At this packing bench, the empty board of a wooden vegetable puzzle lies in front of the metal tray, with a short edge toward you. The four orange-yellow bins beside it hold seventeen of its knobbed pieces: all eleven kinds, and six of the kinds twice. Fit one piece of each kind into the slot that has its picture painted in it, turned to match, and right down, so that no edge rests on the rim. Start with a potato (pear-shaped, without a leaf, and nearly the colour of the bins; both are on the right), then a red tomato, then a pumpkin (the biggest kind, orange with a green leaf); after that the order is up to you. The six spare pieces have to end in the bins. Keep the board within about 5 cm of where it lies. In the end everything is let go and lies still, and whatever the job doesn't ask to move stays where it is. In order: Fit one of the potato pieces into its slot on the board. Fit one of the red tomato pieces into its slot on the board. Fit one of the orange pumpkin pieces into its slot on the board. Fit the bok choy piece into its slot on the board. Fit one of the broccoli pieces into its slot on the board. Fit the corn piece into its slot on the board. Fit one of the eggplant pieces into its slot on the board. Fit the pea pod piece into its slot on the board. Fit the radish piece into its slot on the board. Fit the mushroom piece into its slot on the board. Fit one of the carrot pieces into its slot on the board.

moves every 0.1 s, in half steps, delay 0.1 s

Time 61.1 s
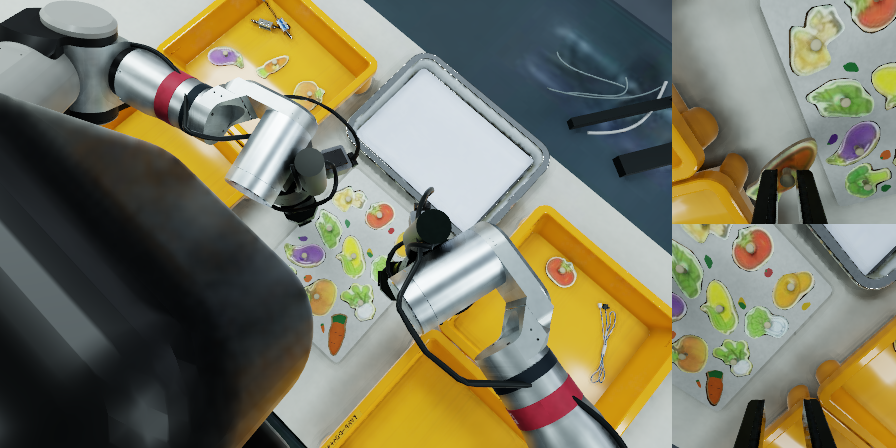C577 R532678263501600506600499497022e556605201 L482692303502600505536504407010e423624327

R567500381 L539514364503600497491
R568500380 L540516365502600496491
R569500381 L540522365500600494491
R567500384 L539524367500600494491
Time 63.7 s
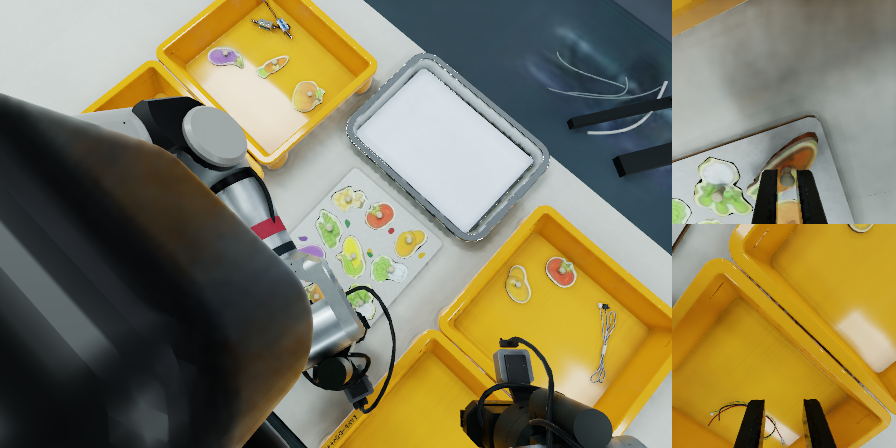C577 R557679219501600506600499496022e553574165 L500707245512599495412508453010e455630299

L499512501
L499510499
L497508500
L496504501
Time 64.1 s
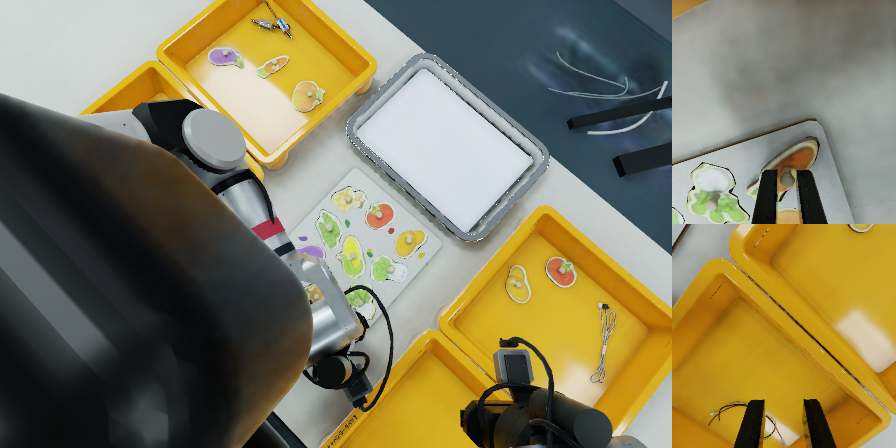C577 R557679219501600506600499496022e553574165 L500709245512599495412508453010e455631299

L497502503501500501491
L497502503503500503491
L497502503504500507491
L499502501504500510491
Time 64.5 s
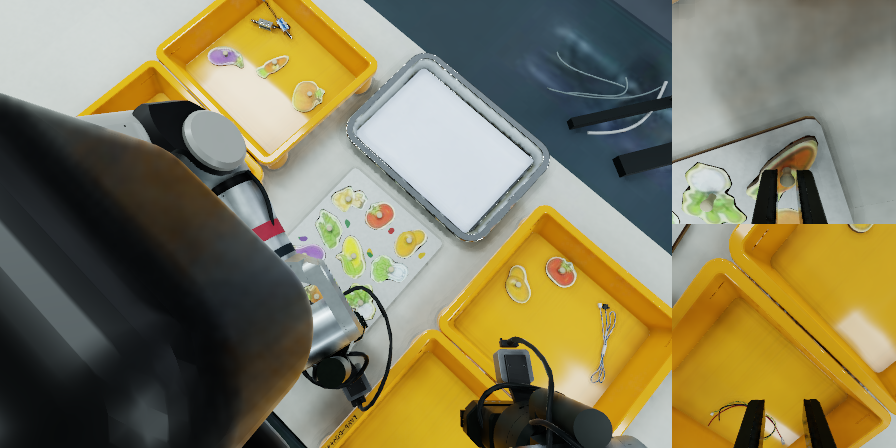C577 R557679219501600506600499496022e553574165 L499710245510599496412507453010e455631298

L499502501504500510491
L499502501504500510491
L501502501505500509491
L501502501505500509491
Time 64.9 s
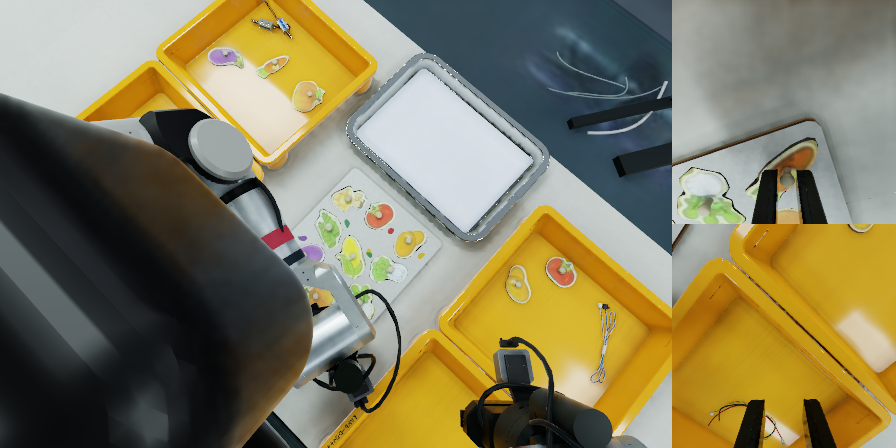C577 R557679219501600506600499496022e553574165 L499710245503600499411502454010e458630295

hold
hold
hold
hold
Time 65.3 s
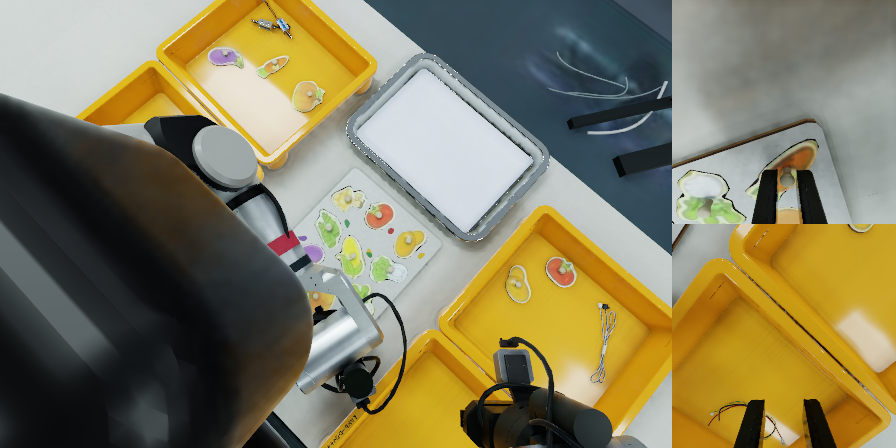C577 R557679219501600506600499496022e553574165 L499710245500600500411500454010e459630293

L500502503500500500514
L500502503500500500514
L498488504500498500511
L496472507
L487442527500494500500
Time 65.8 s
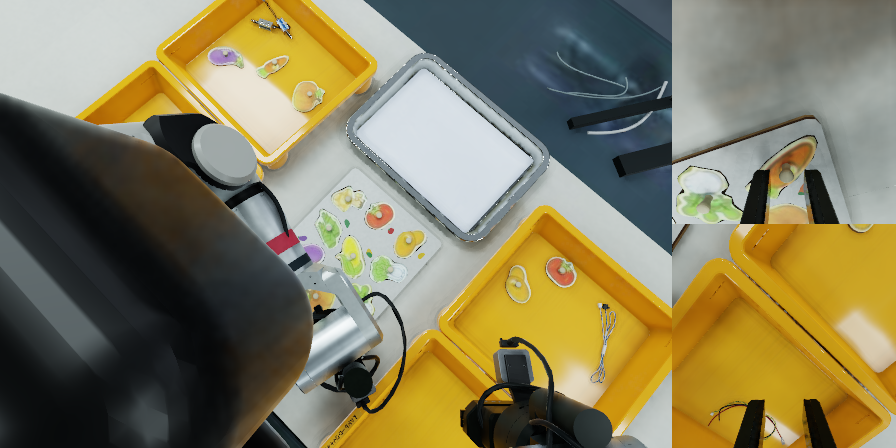C577 R557679219501600506600499496022e553574165 L498709246500600500412500453021e458629295

L473422547500490500500
L457414577499484499500
L441410595499478499500
L434426610501476499500
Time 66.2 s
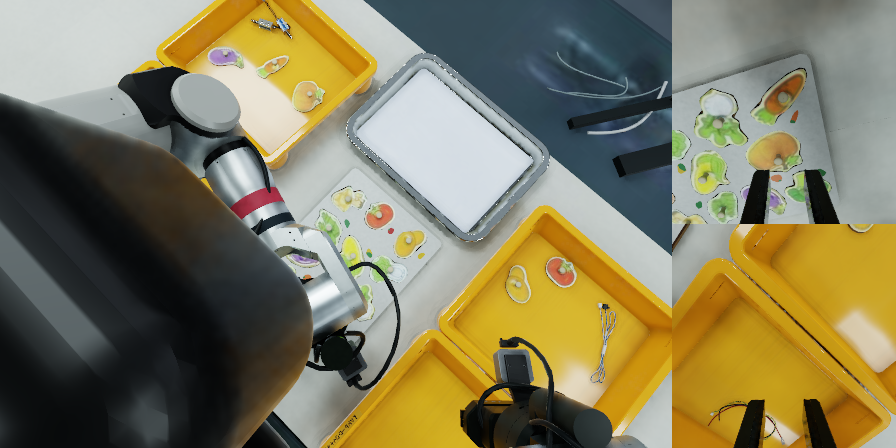C577 R557679219501600506600499496022e553574165 L491693257500600500417500445021e453625309

L434442610501476499500
L428470613500474500500e403454590
L428488613500474500500e391452579
L425498613500474500500
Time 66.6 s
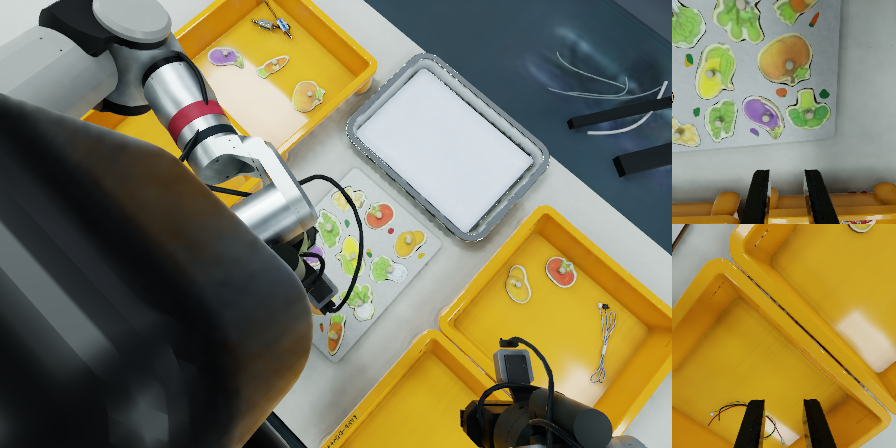C577 R557679219501600506600499496022e553574165 L477684281500600500429500430021e435616329

L428498610500474500500
L428500610501474501500
L431498607500474500500
L441498589500478500500
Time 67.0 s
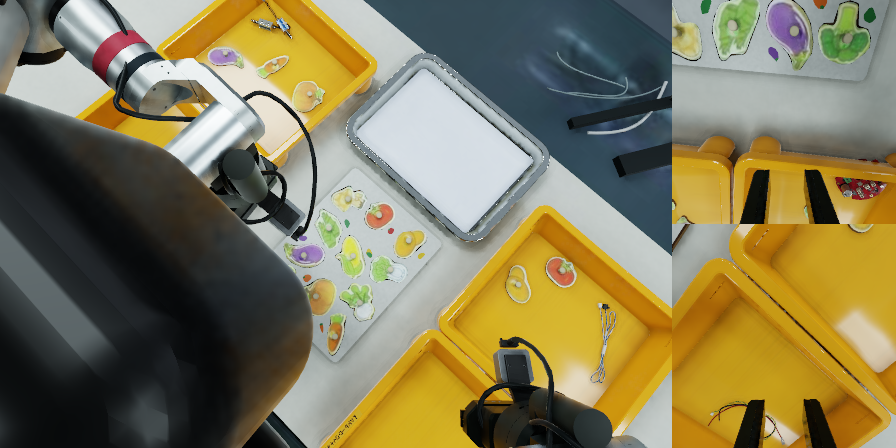C577 R557679219501600506600499496022e553574165 L462684304500600500443500418021e411606338

L453498572500484500500e428464500
L472500543500490500500e458484496
L484500521501494501500
L496500504
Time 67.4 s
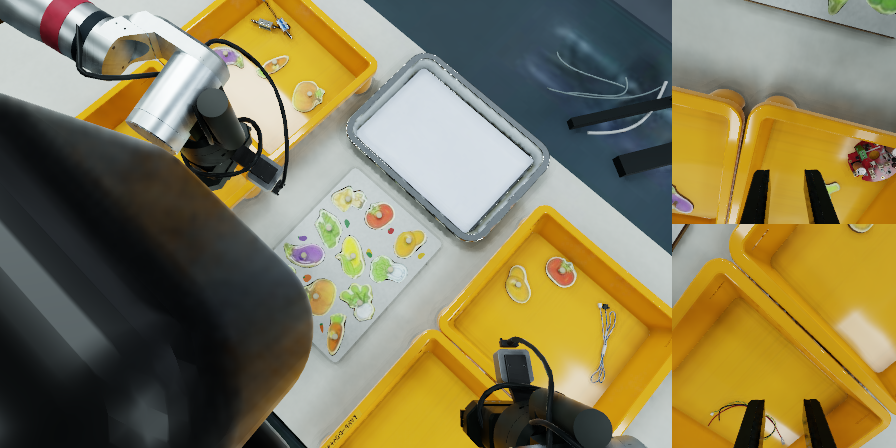C577 R557679219501600506600499496022e553574165 L454684316500600500451500413021e397598339

hold
hold
hold
hold
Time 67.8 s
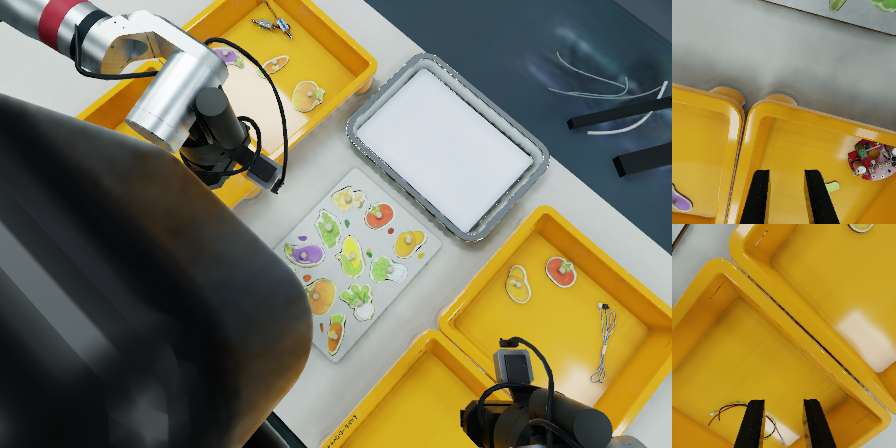C577 R557679219501600506600499496022e553574165 L454684317500600501451500413021e397598339

hold
hold
hold
hold
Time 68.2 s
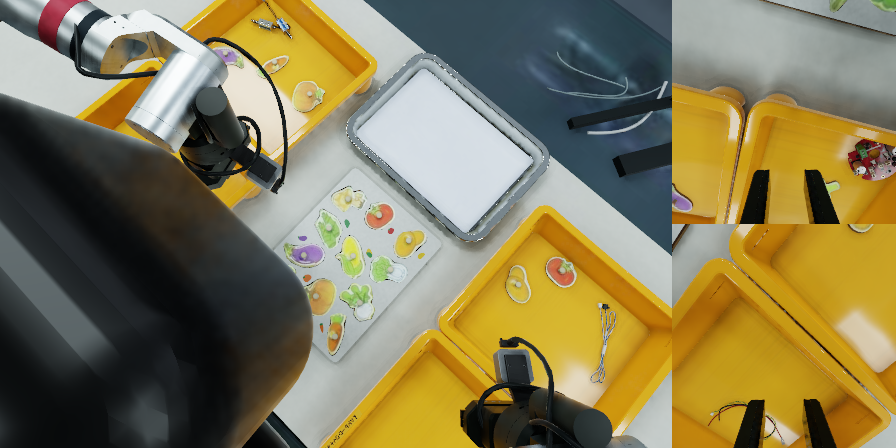C577 R557679219501600506600499496022e553574165 L454684317500600501451500413021e397598339

hold
hold
hold
hold
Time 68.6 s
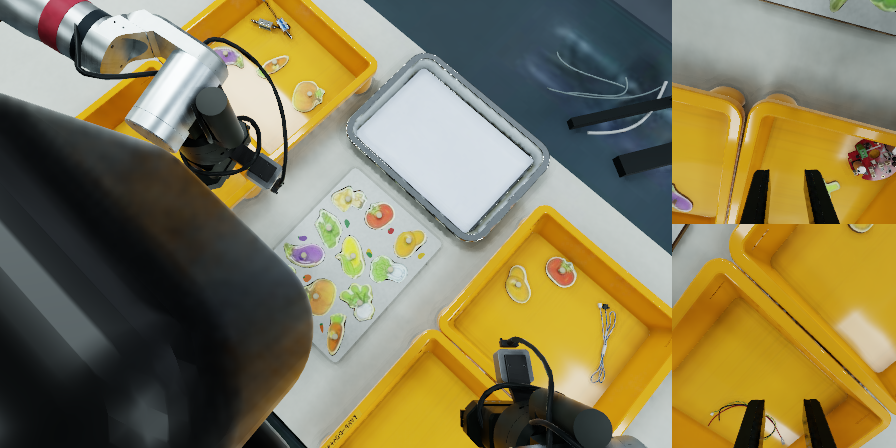C577 R557679219501600506600499496022e553574165 L454684317500600501451500413021e397598339

done
